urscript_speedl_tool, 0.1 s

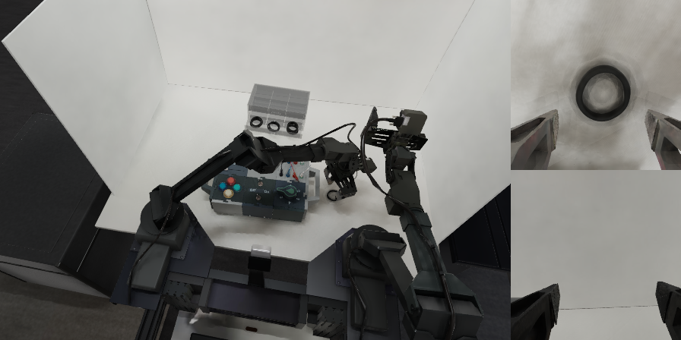R 353 603 584, 12 3 99, 99 6 -12, 67. L 272 932 547, -1 100 -2, 25 -1 -97, 61. Camera 976, 0 83 56, 100 0 0

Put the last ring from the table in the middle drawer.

speedl(in_tool([0.000, 0.000, 0.000, 0.00, 0.00, 0.00]), a=5) # right
rq_move(0) # right
speedl(in_tool([0.003, -0.001, 0.023, 0.00, -0.02, 0.00]), a=5) # left
rq_move(22) # left
